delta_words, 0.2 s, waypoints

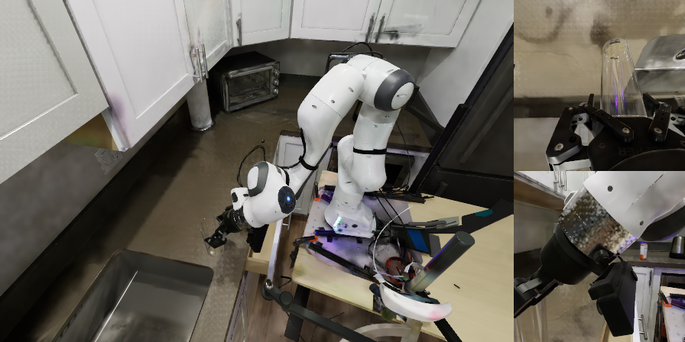R -152 720 490, -67 71 20, -28 1 -96, 88. Camera 1030, 0 67 74, 100 0 0

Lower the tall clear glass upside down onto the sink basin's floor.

R left 7 up 1 near 1 tipaway 0 close 4
